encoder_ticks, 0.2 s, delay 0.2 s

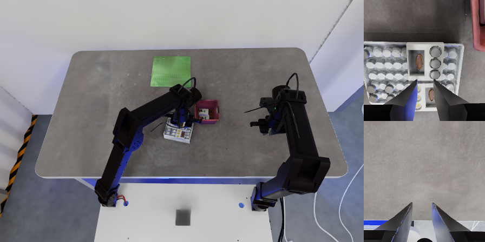R joints -6 85 75 -79 0 -8, 250 -336 149, 0 0 -100, 2 -100 0, 24. L joints -41 128 111 -72 0 -31, 323 14 54, -2 1 -100, -19 -98 -1, 19. Camera -158 -19 968, 49 3 -87, 3 -100 -2
1975,3013,2904,1146,2050,1957,24,1583,3509,3310,1223,2044,1698,19

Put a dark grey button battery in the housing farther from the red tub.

1975,3013,2904,1146,2050,1957,23,1634,3393,3125,1304,2039,1753,20
